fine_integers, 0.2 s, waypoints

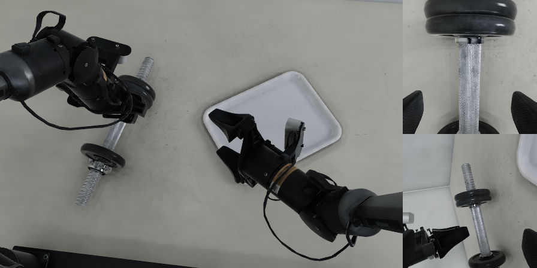R 263 -31 127, 61 73 -31, -27 -19 -95, 100. L 308 183 101, 14 -3 -99, -24 -97 0, 79. Camera 14 -17 708, 39 4 -92, 9 -100 0
26314,-3102,12745,-17672,7283,-4171,9960,30845,18346,10145,30991,-3750,2179,7878

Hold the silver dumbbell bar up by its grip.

26287,-3125,12716,-17698,7365,-4161,9958,31145,18096,13860,30640,-3594,4039,7946
